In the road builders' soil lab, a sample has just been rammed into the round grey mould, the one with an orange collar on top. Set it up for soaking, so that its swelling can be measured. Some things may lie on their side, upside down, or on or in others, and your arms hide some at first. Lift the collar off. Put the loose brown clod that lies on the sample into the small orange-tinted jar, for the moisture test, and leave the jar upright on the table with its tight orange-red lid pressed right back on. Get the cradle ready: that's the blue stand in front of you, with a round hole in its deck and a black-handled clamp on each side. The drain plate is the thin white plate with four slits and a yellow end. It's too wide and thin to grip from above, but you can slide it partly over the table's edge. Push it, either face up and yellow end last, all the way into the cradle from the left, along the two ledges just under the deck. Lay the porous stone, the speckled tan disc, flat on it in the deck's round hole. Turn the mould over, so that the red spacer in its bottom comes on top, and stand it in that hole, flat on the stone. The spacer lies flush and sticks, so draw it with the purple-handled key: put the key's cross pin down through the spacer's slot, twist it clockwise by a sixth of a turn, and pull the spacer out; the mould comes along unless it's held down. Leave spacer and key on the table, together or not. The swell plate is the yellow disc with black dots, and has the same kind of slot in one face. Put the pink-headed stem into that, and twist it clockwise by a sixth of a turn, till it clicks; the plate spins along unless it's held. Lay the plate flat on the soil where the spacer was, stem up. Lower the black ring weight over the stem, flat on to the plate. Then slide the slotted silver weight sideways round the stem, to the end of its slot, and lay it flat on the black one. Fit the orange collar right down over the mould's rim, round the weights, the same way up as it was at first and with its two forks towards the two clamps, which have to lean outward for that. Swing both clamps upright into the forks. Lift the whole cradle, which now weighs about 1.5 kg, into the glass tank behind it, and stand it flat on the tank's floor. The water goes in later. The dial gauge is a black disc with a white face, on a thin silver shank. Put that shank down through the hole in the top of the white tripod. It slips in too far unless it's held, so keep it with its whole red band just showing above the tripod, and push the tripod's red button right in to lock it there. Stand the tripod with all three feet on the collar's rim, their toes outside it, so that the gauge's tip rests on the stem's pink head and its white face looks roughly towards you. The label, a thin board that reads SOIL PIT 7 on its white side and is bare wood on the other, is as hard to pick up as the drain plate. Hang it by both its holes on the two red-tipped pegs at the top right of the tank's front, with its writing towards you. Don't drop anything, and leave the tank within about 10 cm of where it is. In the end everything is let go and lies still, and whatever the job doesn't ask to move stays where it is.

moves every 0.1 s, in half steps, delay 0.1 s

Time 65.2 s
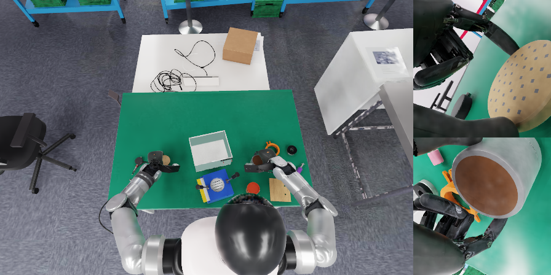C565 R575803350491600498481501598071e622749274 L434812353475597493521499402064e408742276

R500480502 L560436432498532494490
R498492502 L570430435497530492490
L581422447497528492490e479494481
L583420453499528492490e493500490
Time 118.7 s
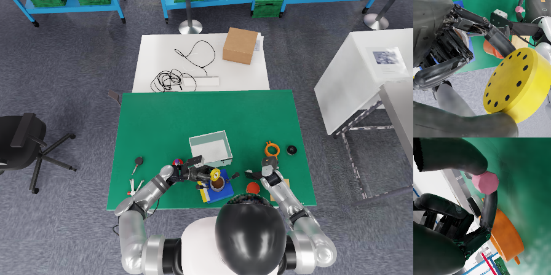C565 R591815344548588499503500600017e607760264 L508745315567475430434438458054e418750274

R466400506513476521490 L516404473514506473490
R462386500516470525490 L518404475514506473490
R459380491514468529490 L517414477514506475490
R465378480514468529490 L511436483511504481490
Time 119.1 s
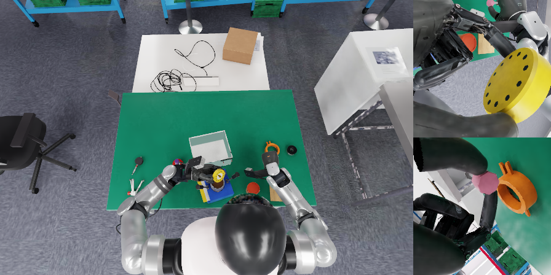C565 R583794345531594513486491599017e615758262 L512727310559471425422455456054e420750275

R468378474514468529490 L507456490507504488490
R471380462512466529490 L504478496504502496490
R475380456512466529490 L500490500
R479384449512468527490
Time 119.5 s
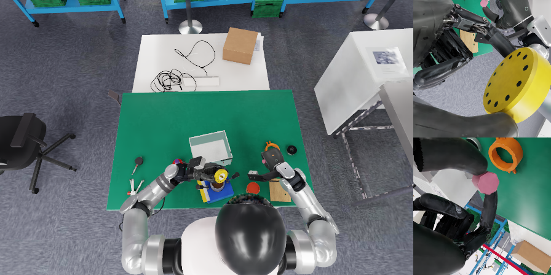C565 R575768339504596526466477591017e624755260 L513720307555469422418463457054e422750277

R478388445510468527490
R478390439508468528490
R478392435508468528490
R476394431510464529490
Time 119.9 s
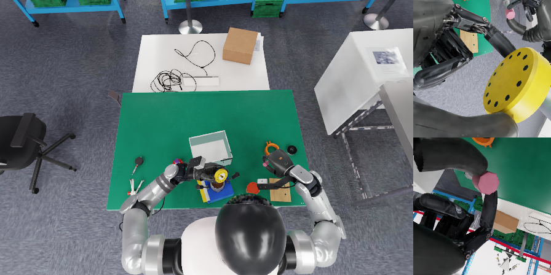C565 R569744327475592529452462579017e630752258 L513719307555470422418463456054e422750277

R473398430508464530490e520484505
R467402428506462530490e517484515
R463402428508460530490
R451408425506454534490
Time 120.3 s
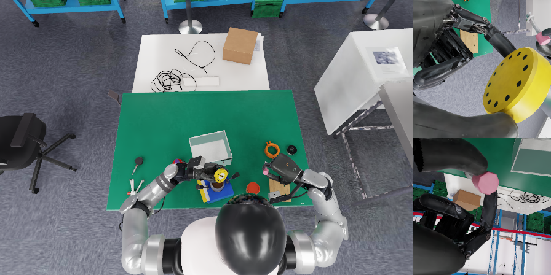C565 R562723311447582522442447562017e631750261 L513719308555470422418463456054e422750277

R439416426504450536490
R422434435502446536490e455506551
R410448444500444534490e437510554
R401476462496444528490
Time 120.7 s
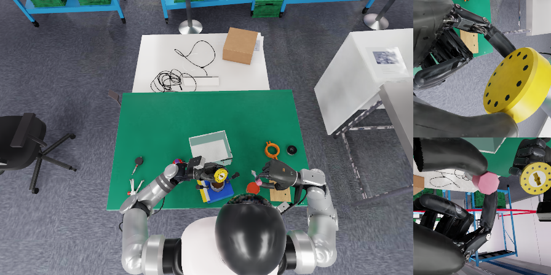C565 R548708297424565499440430538017e623751269 L513719308555470422418463456054e422750277

R394490479494446528490
R415502489491460521490
R440508496495472512490
R470506500498486506490e487494515
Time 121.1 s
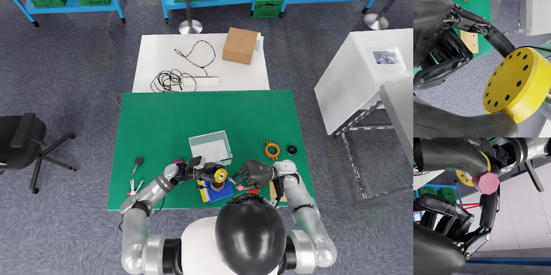C565 R530706293419551470443421522017e607754277 L513719308555470422418463456054e422750277

R490500501e505494508
hold
hold
hold
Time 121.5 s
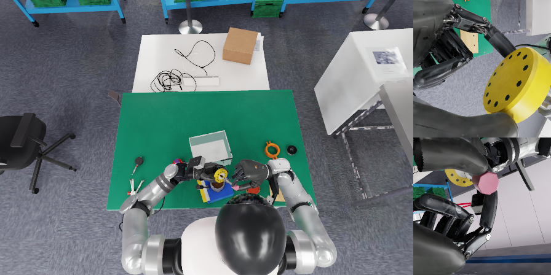C565 R528706293419549467443420520017e606753279 L513719308555470422418463456054e422750277

hold
R496506504498502498490
R494510506498504498490
R492510506498504500490
R492508506498504502490
R494506504e514496501
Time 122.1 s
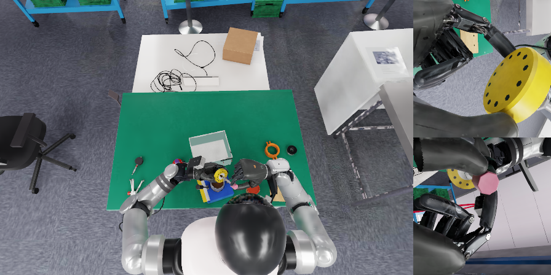C565 R527708294419549469443421522017e606753278 L513719308555470422418463456054e422750277

R494506502e518492505
R496508506
R494506506
R494506506
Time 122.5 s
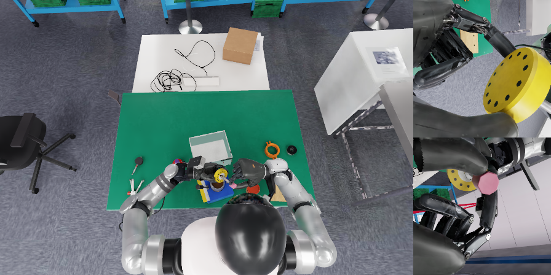C565 R525709295418549469444420523017e608752279 L513719308555470422418463456054e422750277

R494504504498502500490
R496502504e512492507
R494504504e515490509
R494506504
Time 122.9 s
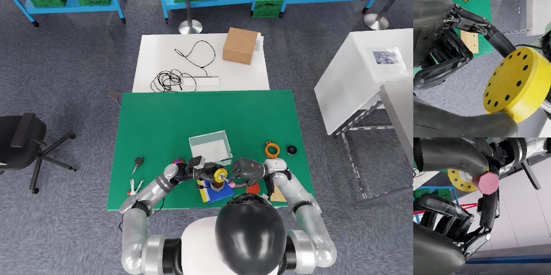C565 R524710296418548469445420524017e608752279 L513719308556470422418462456054e422750277

R494506504
R494506506
R494506506
R496504504e508492507
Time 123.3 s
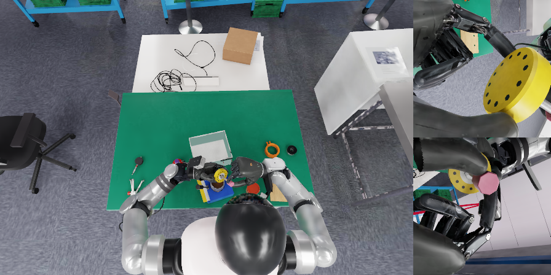C565 R524711297418548469444421524017e609751280 L513720308556470423418462456054e422750277

Re508492507
R498504500
hold
hold
